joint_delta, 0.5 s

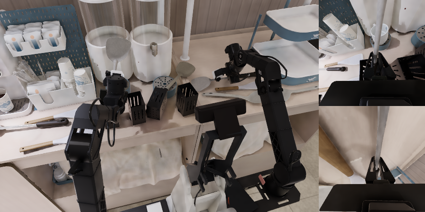R joints -3 146 -128 45 -10 -90, 547 -390 18, 44 -19 -88, 89 -6 45, 12. L joints -20 107 -59 -22 20 7, 466 215 152, 90 3 -43, -10 -95 -28, 13. Camera -203 197 769, 65 -18 -74, -26 -96 0

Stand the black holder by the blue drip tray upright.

R500500500500500500488 L497502493510508498515
